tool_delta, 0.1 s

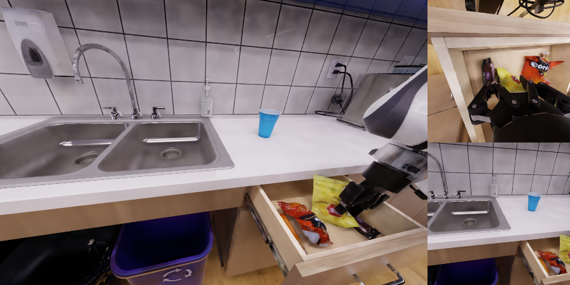R 419 351 266, -33 94 -7, -93 -34 -14, 58. Camera 441, 2 46 89, 100 -5 0

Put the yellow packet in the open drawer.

R500502502499500500524
